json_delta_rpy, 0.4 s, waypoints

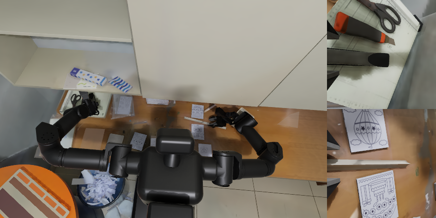R 425 -301 28, 14 63 -77, 98 -21 0, 43. L 436 566 141, 53 32 -79, 49 -87 -2, 49. Camera -176 37 1209, 51 2 -86, 7 -100 2

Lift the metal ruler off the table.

{"right": {"position": {"x": 0.0, "y": 0.0, "z": -0.1}, "grip": 0.42}, "left": {"position": {"x": -25.1, "y": -11.6, "z": 21.2}, "rotation": {"roll": 0.0, "pitch": -0.1, "yaw": -0.2}, "grip": 0.45}}
